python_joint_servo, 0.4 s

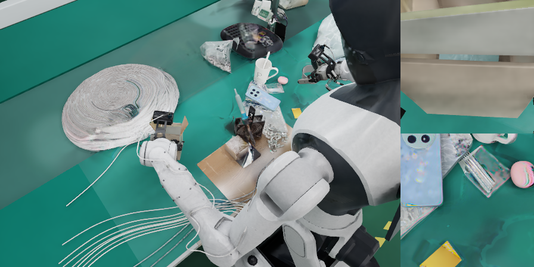R joints -119 -60 123 -134 -47 -15 50, 363 -356 204, 81 19 -56, 26 -96 5, 120. L joints 78 -63 -101 -106 44 -42 -78, 452 305 177, 52 -40 -76, -67 -74 -6, 98. Camera -81 568 1106, 44 -34 -83, -62 -78 0
right.servo_j([-2.078, -1.044, 2.141, -2.334, -0.814, -0.257, 0.866])
right.gripper.move(0.120)
left.servo_j([1.355, -1.108, -1.770, -1.853, 0.761, -0.739, -1.355])
left.gripper.move(0.098)

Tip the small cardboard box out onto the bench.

left.servo_j([0.924, -0.670, -1.216, -1.617, 0.399, -0.916, -1.537])
left.gripper.move(0.088)
